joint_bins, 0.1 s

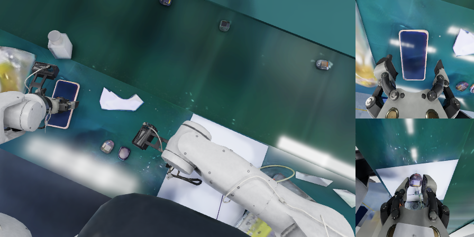R joints -24 -81 2 -88 -34 -1 80, 314 73 97, 2 13 -99, 99 -13 1, 33. L joints 73 -9 -34 -99 -6 22 -14, 327 485 40, 42 9 -90, 23 -97 0, 100. Camera 194 15 1047, 22 10 -97, 41 -91 0

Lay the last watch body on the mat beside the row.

124 113 123 144 124 126 125 0 129 128 127 128 128 128 128 214
